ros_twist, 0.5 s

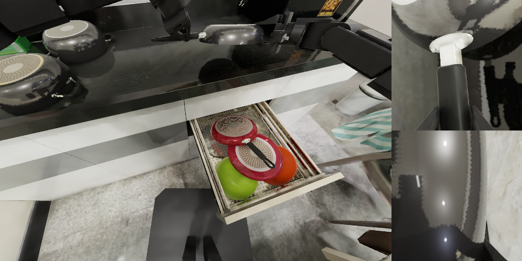R 733 -185 118, 57 80 -19, 32 0 95, 44. L 695 58 129, 43 -34 -84, -90 -24 -37, 26. Base. Camera 219 23 323, 50 0 -87, 0 -100 0

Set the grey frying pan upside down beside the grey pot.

right_twist: {linear: {x: 0.042, y: 0.019, z: 0.029}, angular: {x: 0.04, y: -0.06, z: 0.00}}
right_gripper: {position: 0.010}
left_twist: {linear: {x: 0.048, y: 0.020, z: 0.045}, angular: {x: -0.01, y: -0.09, z: 0.04}}
left_gripper: {position: 0.000}
cmd_vel: {linear: {x: 0.000, y: 0.000}, angular: {z: 0.000}}
